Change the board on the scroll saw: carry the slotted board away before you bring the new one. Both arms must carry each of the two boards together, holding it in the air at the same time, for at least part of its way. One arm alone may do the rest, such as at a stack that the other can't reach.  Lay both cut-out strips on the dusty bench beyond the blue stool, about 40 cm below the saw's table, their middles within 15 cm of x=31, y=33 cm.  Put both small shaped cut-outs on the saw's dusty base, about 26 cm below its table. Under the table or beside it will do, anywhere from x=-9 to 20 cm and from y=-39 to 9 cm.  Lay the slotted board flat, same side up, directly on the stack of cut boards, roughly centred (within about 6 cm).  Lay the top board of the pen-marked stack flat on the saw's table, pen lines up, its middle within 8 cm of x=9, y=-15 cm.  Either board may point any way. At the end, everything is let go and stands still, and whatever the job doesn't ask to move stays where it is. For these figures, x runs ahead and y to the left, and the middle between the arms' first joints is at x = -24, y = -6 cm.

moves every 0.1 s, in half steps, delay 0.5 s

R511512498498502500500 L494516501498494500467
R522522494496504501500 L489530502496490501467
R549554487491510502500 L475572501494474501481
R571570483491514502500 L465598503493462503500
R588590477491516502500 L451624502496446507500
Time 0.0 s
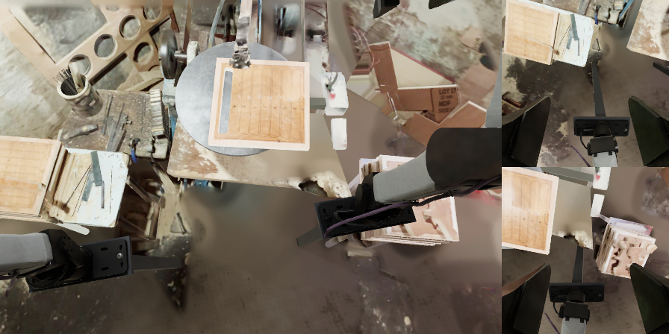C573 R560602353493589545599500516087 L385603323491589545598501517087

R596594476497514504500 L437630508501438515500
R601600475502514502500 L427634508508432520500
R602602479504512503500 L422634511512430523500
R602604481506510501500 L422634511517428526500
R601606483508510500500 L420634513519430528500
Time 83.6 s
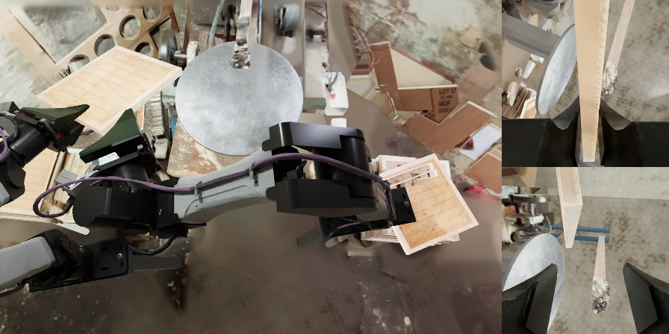C573 R443637318458519589500402521072 L415649332545533583494409540015

L491428525544500515490
L493428525544500515490
L493428525544500515490
L493430523542500516490
L494436521540500516490
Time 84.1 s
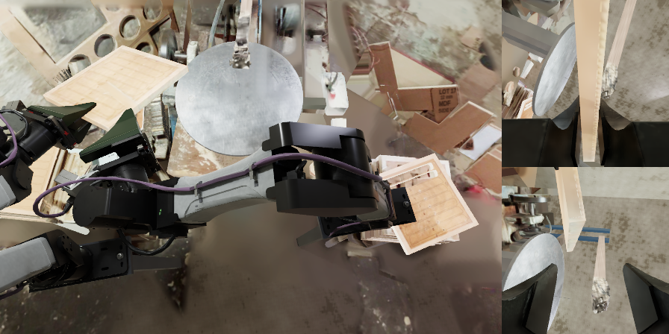C573 R443637318458519589500402521072 L418650333544534583493409541015

L492442519536500515490
L493454517530500512490
L493462513524500511490
L494466511522500511490
L496472509519500508490
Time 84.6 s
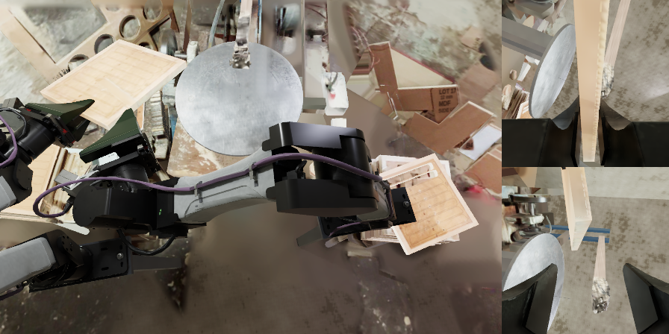C573 R443637318458519589500402521072 L418647334543531585493407537015

L496476507515500507490
L497480505513500507490
L497488504507500504490
L499492504
hold
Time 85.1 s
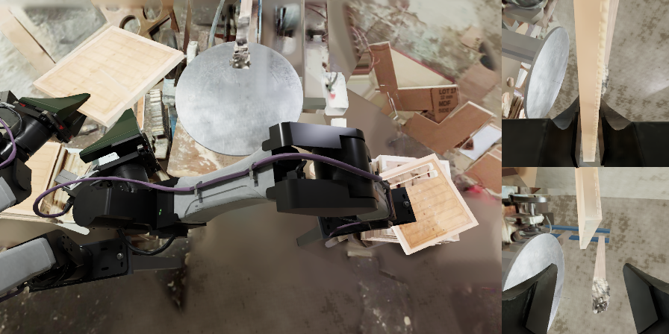C573 R443637318458519589500402521072 L417643336542525587496405530015

hold
hold
hold
R493500513500498502500
R487500526500496502500
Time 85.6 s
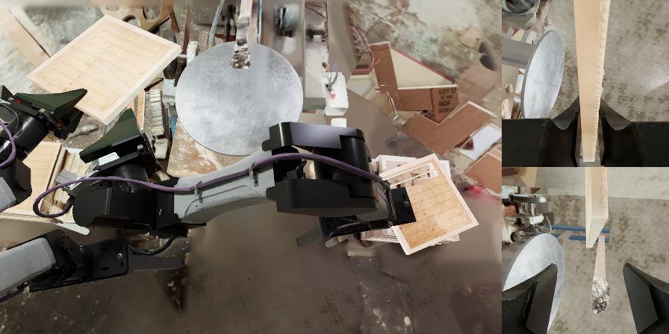C573 R443637318458519589500402521072 L417641337542521588499403524015

R475502544499494504500
R466504560497492505500
R459504565497492505500
R453502560498492508500
R456500548500492508500
R460500539501492506500
R469496524501492506500
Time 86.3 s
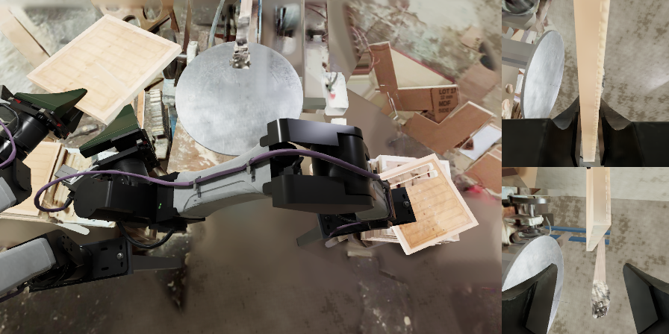C573 R442638320458520588499402521072 L417640337542521588499403524015

R477492516501494506500
R482488507501494506500
R485490503501494506500
R487490502500496508500
R489490504500496508500
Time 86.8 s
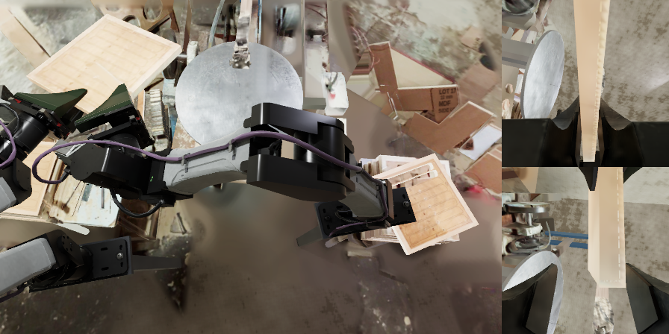C573 R436641333457521588498403523072 L417640337542521588499403524015

R491492504501498506500
R491492502501498506500
R493494503
R493494503
R496496501
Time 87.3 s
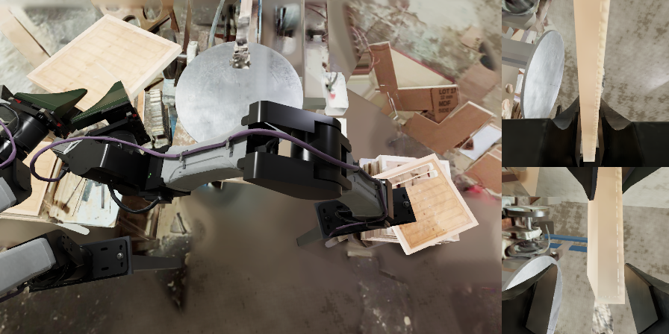C573 R435641334456521587498403523072 L417640337542521588499403524015

hold
hold
hold
hold
R502502500498500500460
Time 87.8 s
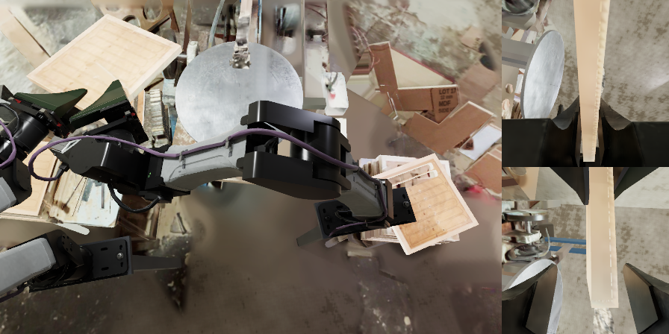C573 R434640334455520587500403522072 L417640337542521588499403524015

R500502500498500500460
R502502500498500500460
R502500500500500500467
R502502500500500498474
R502504498498500498487
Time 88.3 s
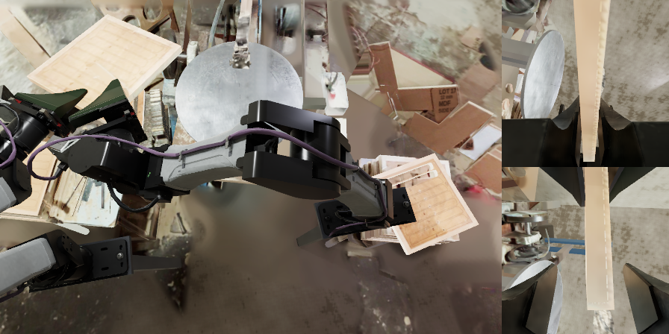C573 R434640334454519587501403522072 L417641337542521588499403524015

R502504498499500496486
R502504498499500496486
R507504497 L502498500
R509506498 L504498501
R524506494499504496490 L520500500502506500490
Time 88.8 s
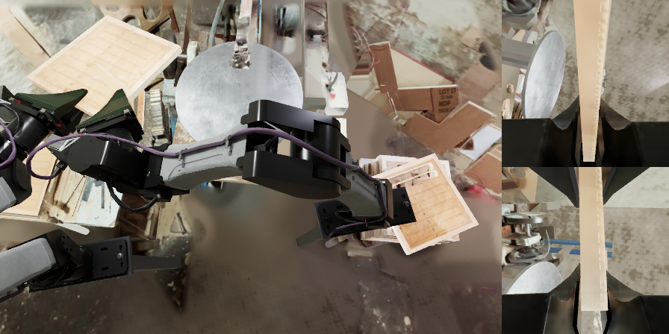C573 R433639335454519587502403522014 L417641337542522588499403524015

R538508491499508496490 L535502499500510500490
R567512489499514496490 L564504498500516498490
R593512486499520496490 L586506497500524498490
R612514479499524494490 L607508495501528496490
R621514477499528494490 L618510493501530494490
R625512476500528492490 L622510493501532494490
R625510478500528492490 L622508493501532494490
R622506479502528492490 L621504495503530495490
R622504479502526492490 L619504495503530495490
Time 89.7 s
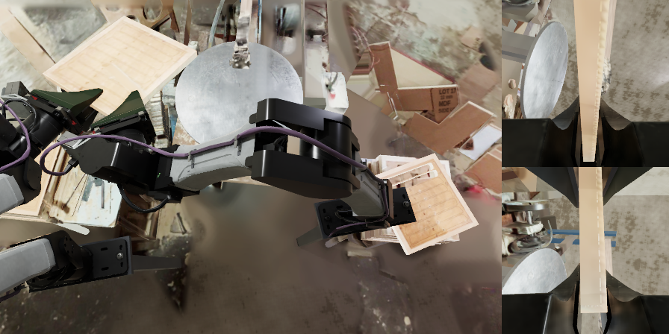C573 R442641335461520590505403524014 L426642338547524585503403525015

R616502478502526492490 L615504494503530495490
R612502479502524492490 L609504495503528495490
R604500480502522492490 L601502493503526495490
R600500479502520492490 L597502493503524495490
R589498481501516494490 L585500492503522495490
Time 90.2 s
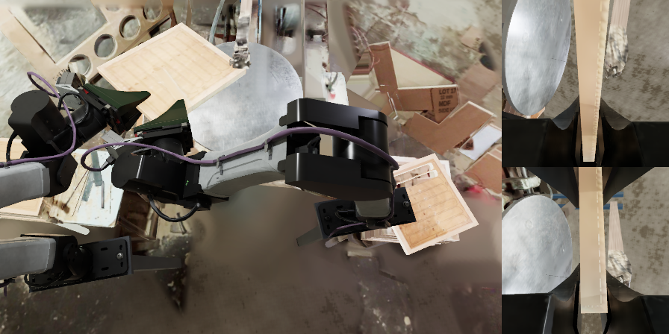C573 R462644332476521595509403524014 L447646338560525576507404526015

R581494483503514495490 L577498493505520495490
R566490485505510493490 L560492494505516495490
R554486486505508493490 L548490493507514495490
R539482489507504493490 L534486494507510495490
R530480492507502493490 L523484496507508493490
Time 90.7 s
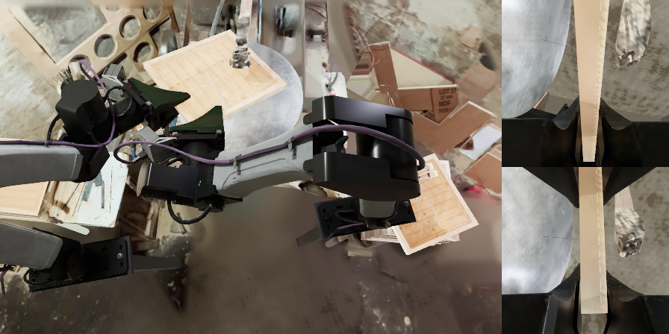C573 R482647330494523597513404524014 L468649338572526564511404527015

R522480494507500493490 L515484497507506493490
R520480494505500493490 L513484496507506493490
R518478493505498493490 L507482495507504493540
R517478495505498493490 L503482495507504493540
R515478497507498493490 L486484487507504495539
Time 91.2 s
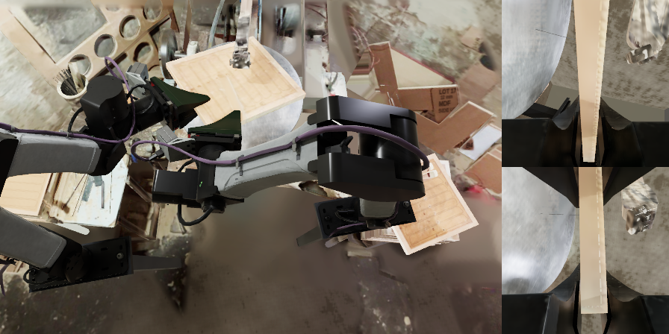C573 R490649329500525597515404524014 L477650338576527559513405527015

R513472498511500494490 L466502477498502502508
R508476500511500494490 L443506468
R507480504511502494490 L422510460493498505500
R511488506508502491490 L416518459493494507500
R511496504506502491490 L424526463490494508500
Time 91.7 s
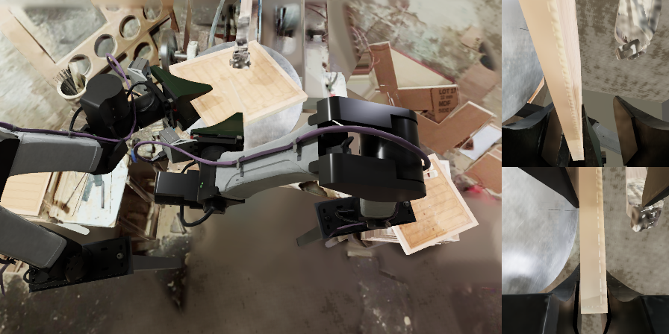C573 R492650328501527596514405526014 L478647338579521558510403522055

R514508493504498489490 L447534469486496507500
R517518485503494486490 L460540474484496509500
R522528472505490487490 L474554475480496510500
R514530460508488491490 L481574474473498513500
R509532455511486496490 L480584476469496512500
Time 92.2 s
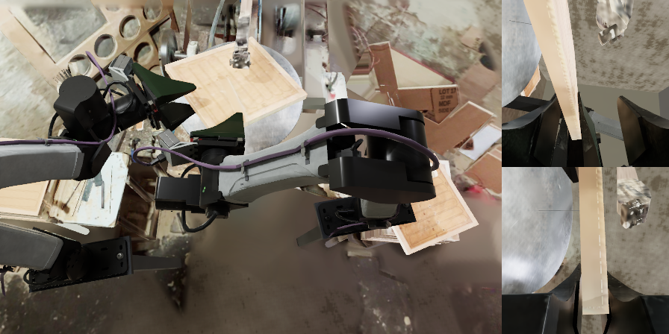C573 R491647327499523597515404523015 L471641335581516557507402517062

R511540453511486496490 L480584478469496512500
R515550464511488494490 L480584478469494512500
R516552473513492494490 L480584478469494512500
R509556484510496500490 L484580478471494513500
R504564489507498504490 L489566486475496511500
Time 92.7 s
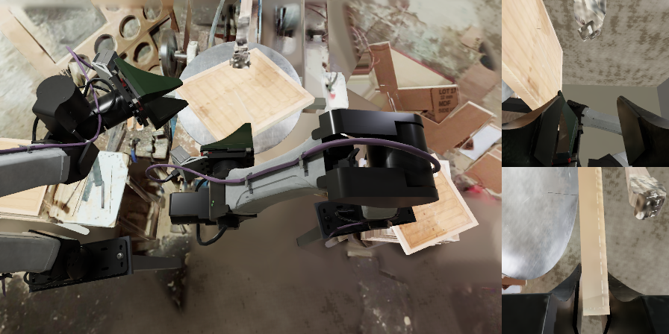C573 R496652321495525597504403526015 L467634334581510557505401510062

R503566495505500507490 L491550492480496510500
R500574498500500510490 L495538497484496507500
R498576500497502514490 L496530497487498506500
R496578499493504515490 L496522499491498504500
R495574497489504516490 L498514502495498503500
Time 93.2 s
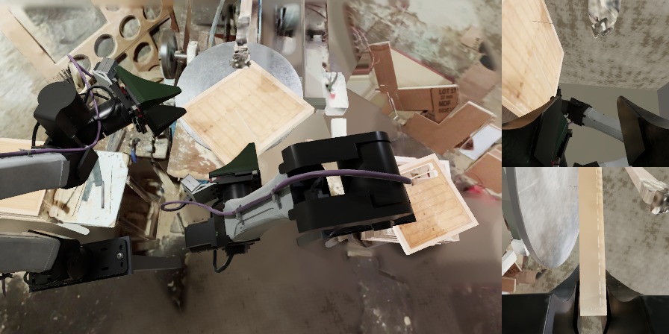C573 R498660315489521597495402521014 L466639332581514557507401516062

R495570497486506518490 L500508502
R497564495483506515490
R499562496483506513490
R499558496481506513490
R499558496482506511490
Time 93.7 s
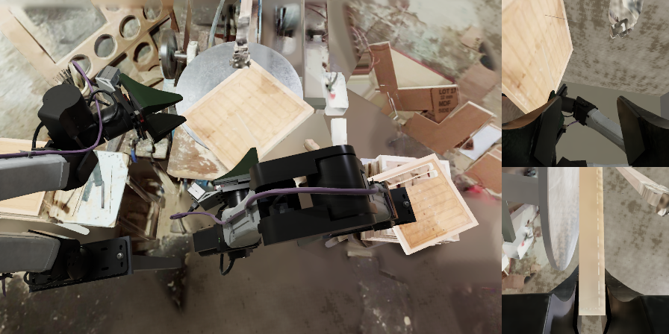C573 R499666315487515598490401513014 L465644330580521556510403522062

R499556496482506511540
R499556496482506511540
R500546490484506509534
R499526484488504510500
R502514472490504508500
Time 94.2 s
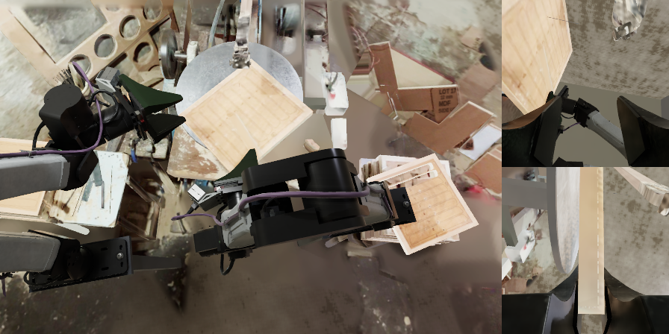C573 R499668315486512598493401511015 L465645331579522557510403523062

R510506459494502501500
R518500449495502495500
R528494442496504491500
R534488450498506489500
R535486458500508488500
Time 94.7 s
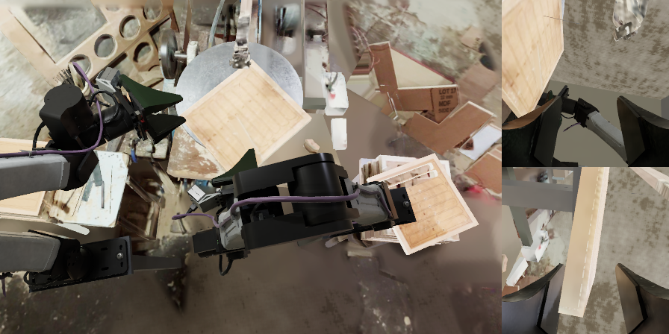C573 R498674314488517598498401517056 L465645331579523557510403524062

R536486474500510488500
R533486486501510486500
R530488494500510488500
R525490497501508486500
R521494498501506486500
